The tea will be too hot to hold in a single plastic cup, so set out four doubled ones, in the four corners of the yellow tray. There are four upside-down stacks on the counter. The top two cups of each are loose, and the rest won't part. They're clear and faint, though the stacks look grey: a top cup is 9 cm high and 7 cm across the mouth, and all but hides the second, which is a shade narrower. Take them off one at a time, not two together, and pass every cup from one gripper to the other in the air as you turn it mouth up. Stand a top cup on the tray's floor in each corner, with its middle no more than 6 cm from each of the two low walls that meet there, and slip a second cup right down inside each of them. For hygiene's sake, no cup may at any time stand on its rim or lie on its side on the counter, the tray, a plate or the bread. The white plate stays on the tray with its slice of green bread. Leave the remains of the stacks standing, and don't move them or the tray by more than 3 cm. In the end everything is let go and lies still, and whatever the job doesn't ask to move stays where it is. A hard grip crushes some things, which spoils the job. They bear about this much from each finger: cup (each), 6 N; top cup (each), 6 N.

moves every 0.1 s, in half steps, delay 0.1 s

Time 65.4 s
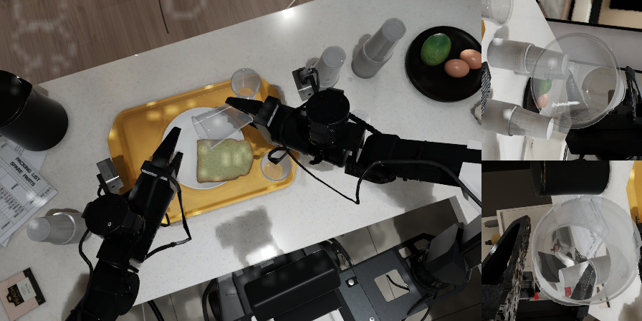C581 R495653296414532540527595483055 L473654283531527591506404527090

R491508496488504517500 L500494504498492479500
R492510494491502511500 L505498504498494484500
R490502493486504516500 L508500506497492481500
R492504494491502511500 L509502504497494488500
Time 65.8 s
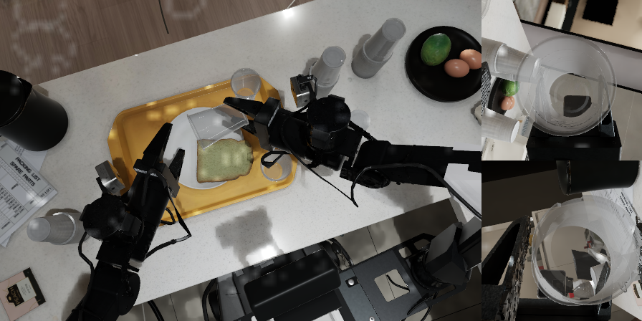C581 R494653295412524540513596474055 L473652285528523593489404527090

R497508497 L507504499
R498504499 L503500497
hold
hold
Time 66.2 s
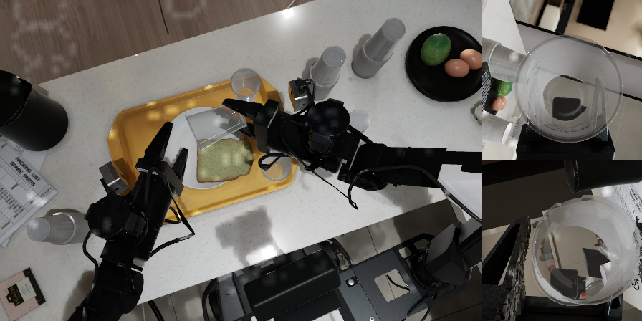C581 R493653295411523540513595473055 L474653285528524593488405528090

hold
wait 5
L513502506500500500495
L526502511500500500495
L537502516500502500495
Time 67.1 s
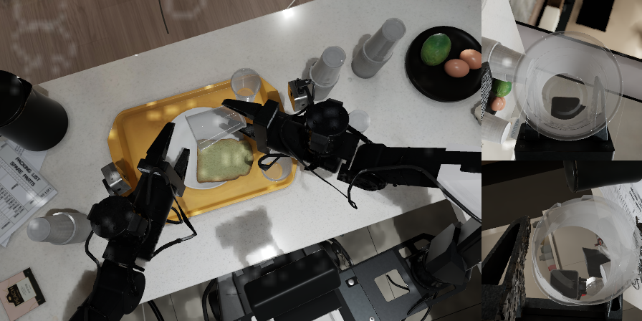C581 R493654295411523540513595473055 L476654285528525593488405529086

L536500518500502500495
L523498512503502499495
L508498506503502499495
L501498503500500500495
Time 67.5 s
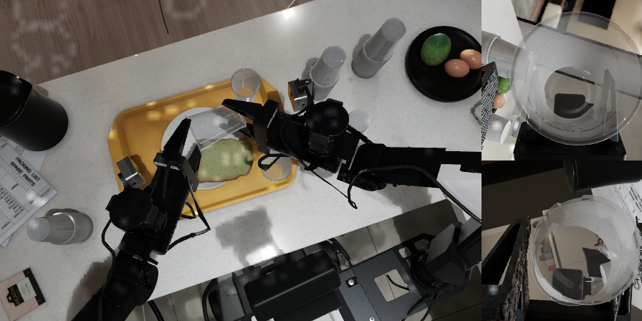C581 R493654295411523540513595472055 L480654287529524593488405528080

L499498502500500500495
L499496502502500501495
L499498502500500500495
L500498500500500500495
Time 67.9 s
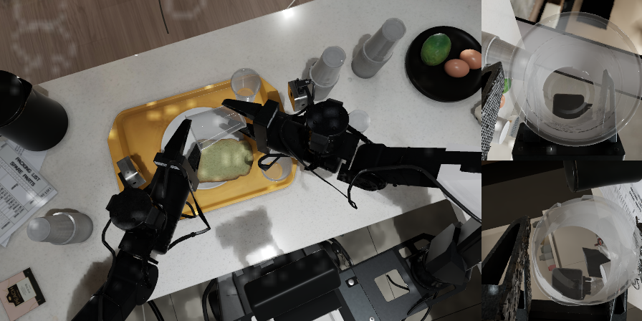C581 R493654295411523540513595472055 L480654287529524593488405528074

L499498502502500501495
L499496502502500501495
L500498500500500500495
L500498500500500500495
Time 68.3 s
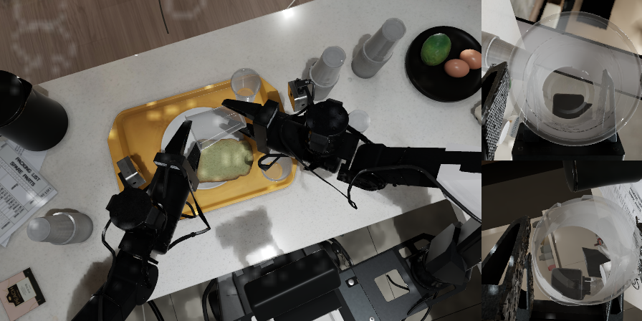C581 R493654295411523540513595472055 L480654287529524593488405528069

L502498501500500500495
L499498502502500501509
R504500502500500500520
R504500502500500500520
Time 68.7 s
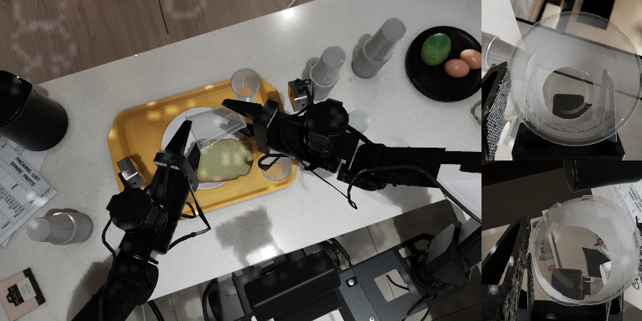C581 R493654295411523540513595472063 L480654287528524593488405528069

R523500512504498495511 L482500492500502504500
R540500522507498490500 L462502481500504511500
R560498538513498482500 L452508474496504523500
R565496545519496478500 L453506472498506530500
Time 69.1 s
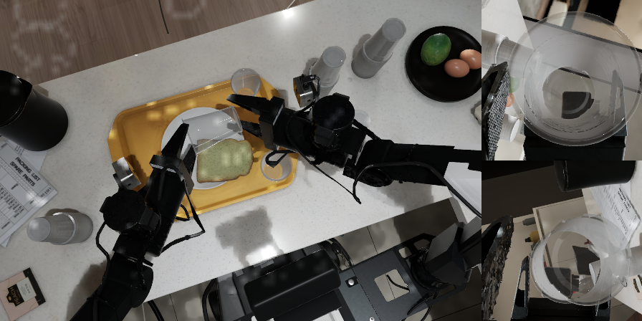C581 R499656297412529537521595477074 L476655285529527592496405530069

R551494538514500484500 L469506482497504521500
R550492540514500484500 L469512482497504521500
R556500541517496477500 L468516475496508529500
R548498539514500484500 L470512478496504523500
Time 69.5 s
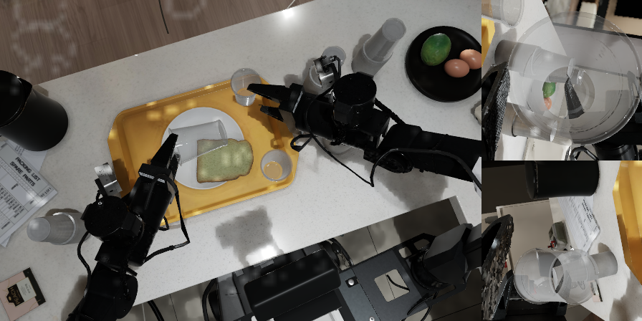C581 R509657304416538538536592488074 L471658280528535589516406531069

R546496538514500484500 L470510478497504521500
R555502544517496477500 L469518475496508529500
R546498538514500484500 L474516480496504523500
R547496541514500484500 L474514480497504521500
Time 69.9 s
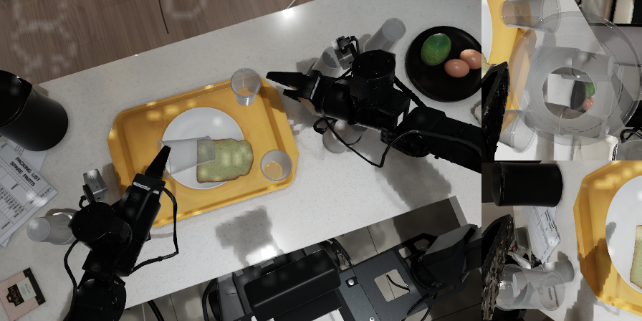C581 R518658312420544541547588498074 L466660276526541588532411532069

R554504542517496477500 L471522472496508529500
R544502539514500482500 L475516478497504521500
R544504539515498481500 L475518478496506523500
R553508543519494473500 L471526472494510532500
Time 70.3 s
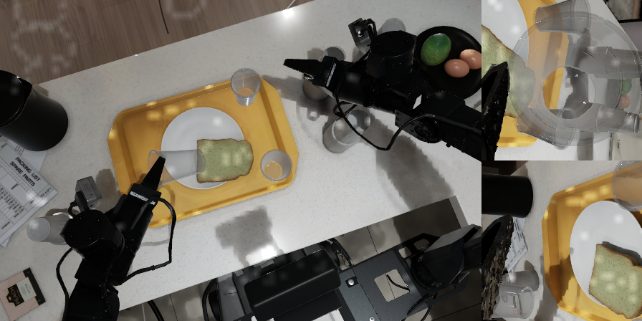C581 R526658318425550542559580510074 L462664272523547585549419531069

R555512549519498471500 L469532466493508534500
R550514544519498471500 L469532466495508535500
R542516539520496470500 L472534470495508535500
R539514535520496470500 L473534473495508535500
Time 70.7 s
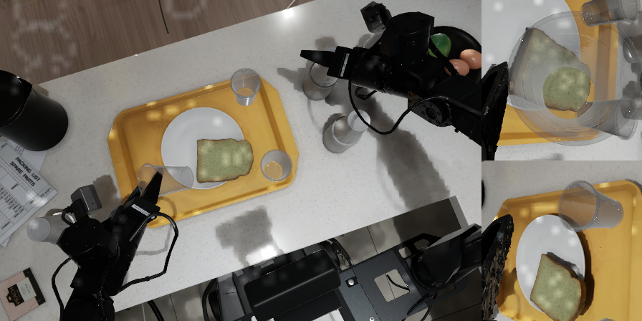C581 R536661326434558548573563524074 L456671266516555582570435529069

R533514530519496471500 L478530475495510535500
R530514526519496471500 L481528478493508534500
R525512522520496470500 L483524484495508535500
R522512519519496471500 L489522486495510535500
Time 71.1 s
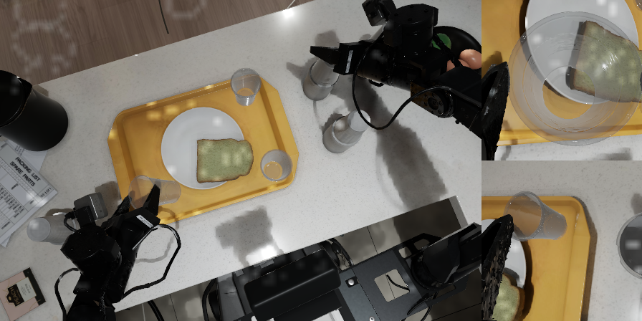C581 R542663331445563555584542535074 L452677262506561579587458527069

R510508511512496483500 L498512490495506520500
R509508509512496483500 L501510494496506518500
R511510509514496478500 L498512495497510527500
R507508508512498483500 L498512495497508521500
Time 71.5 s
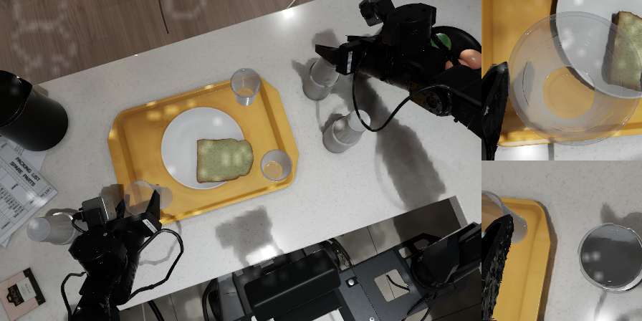C581 R545664334453564560588525541074 L451679260498564577594475523069

R504512506513496482500 L499512497496508523500
R506514505518494475500 L497514497495510531500
R502510501511496481500 L503512497495508520500
R498510499508496486500 L505512498498506514500
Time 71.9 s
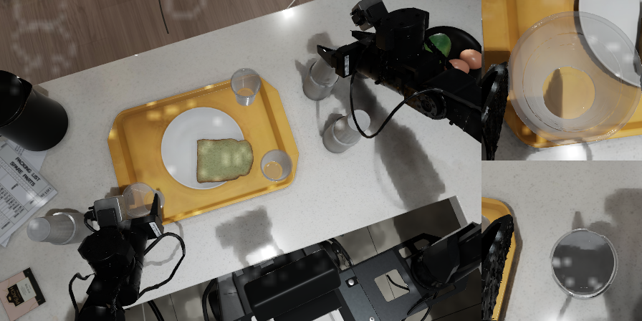C581 R546666335460564565589509545074 L450681259492564576598491518069

R499510502513494482500 L500510500497506521500
R500510500508496488500 L503510499496504514500
R497506497 L504506500
hold
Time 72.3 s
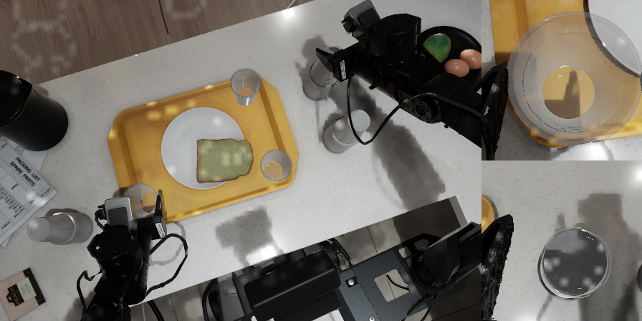C581 R546667336464564568588500547074 L450682259488564576599499516069

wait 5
R500518500 L503518499
R500534500 L506536496
R501552498498500499495 L505554494
R501558498498500499495 L502560495
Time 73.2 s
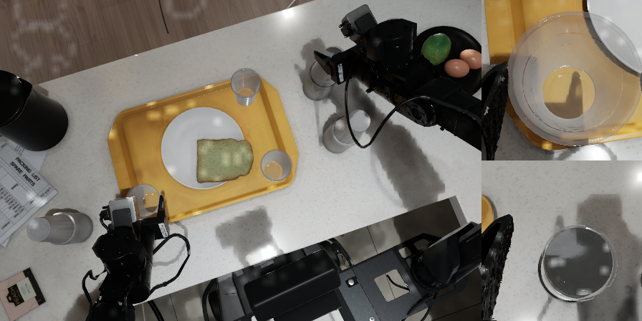C581 R545672336463563568588500547072 L451688259488564576599500516069

R503552499498500499495 L500552496
R503544499498500499495 L497544497
R503528499498500499495 L496528498
R503520499499500497495 L496520498
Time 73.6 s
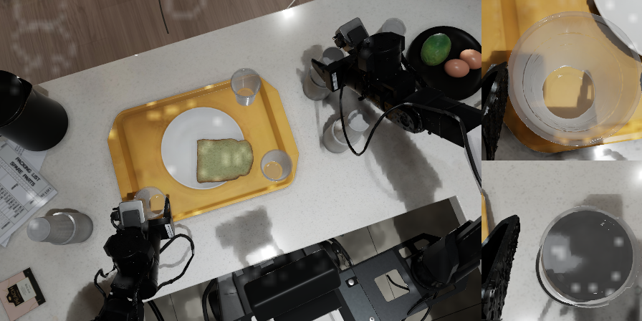C581 R545680335463564568588500547065 L452696259488564576599500516069

R502508501501500498495 L496510498500500500517
R502504501500500500495 L496504500500500500517
R501502503500502500495 L496500500500500500510
R501502503500502500495
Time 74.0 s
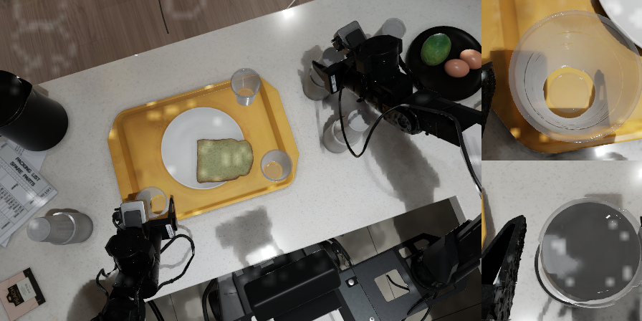C581 R545681335464564568588499547058 L452697259488564576599500515085

R501500503500500500495
R502500501500500500495
R502500501500500500495
R502500501499500502495
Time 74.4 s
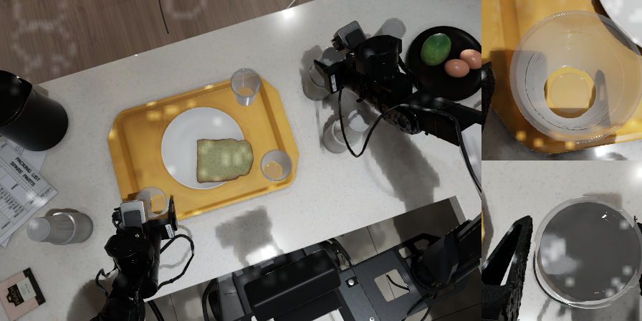C581 R546681335464564568588499547051 L451697259488564576599500515085

R502500501499500502495
R502500501500500500495
R500500500500500500495
R500480500500500500509 L502480501
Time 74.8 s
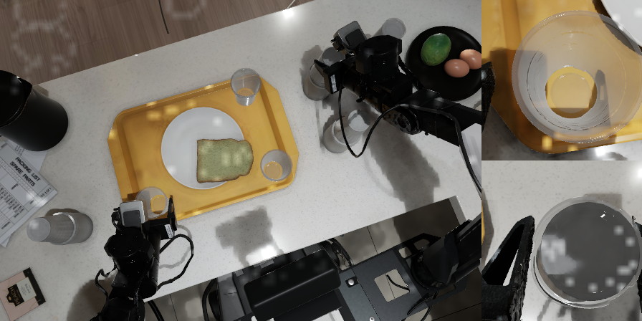C581 R545681335464564568588499547051 L451697259488564576599500515085

R502460501 L501462503
R502432501 L505444509504496491500
R500406504 L508438512507494484500
R498400504 L508446512507494479500
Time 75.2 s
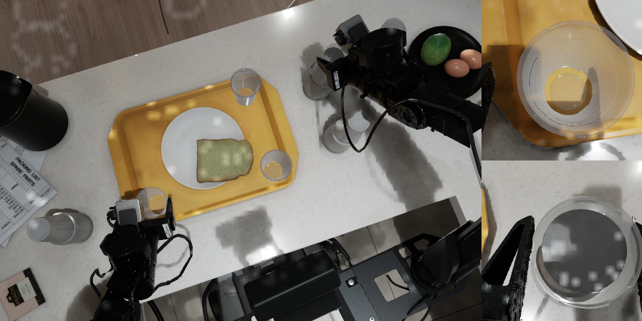C581 R546672335465566567588499548051 L451691259490566575598496518085

R499406502 L508452512506494476500
R499424502 L506464511505494478500
R479440484496504509500 L505462513506492476500
R458454466490504517500 L507458514503490473500
